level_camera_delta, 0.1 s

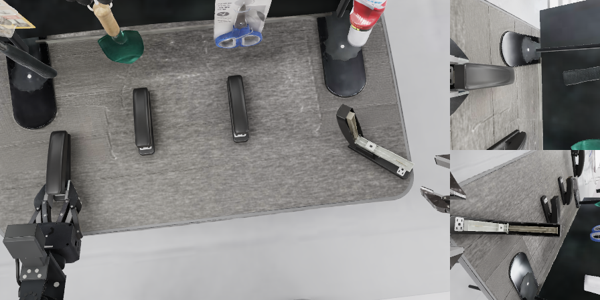R 353 878 122, -76 50 42, 48 0 88, 55. L -283 899 100, -5 44 90, 100 0 5, 29. Camera 942, 0 98 19, 100 0 0

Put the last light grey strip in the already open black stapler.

R511509499501504502501 L492506507502495500471
